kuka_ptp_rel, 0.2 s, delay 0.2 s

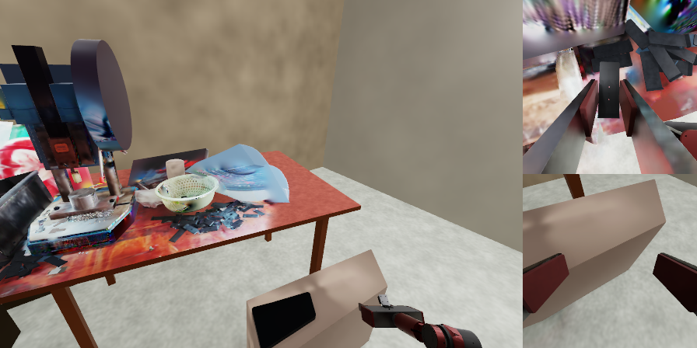R joints 111 -77 -86 -78 18 52 -9, 631 -416 -272, 74 1 -67, 1 -100 -1, 92. L joints -120 -57 58 -114 -34 124 11, 474 747 44, 54 3 -84, 7 -100 1, 22. Torso joints 309. Base. Camera 80 1 505, 91 0 -41, 0 -100 1

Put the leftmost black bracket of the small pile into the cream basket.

L: PTP_REL {A1 -0.31, A2 0.00, A3 0.09, A4 -0.50, A5 -0.02, A6 0.37, A7 -0.26}
L: GRIP(15.8)
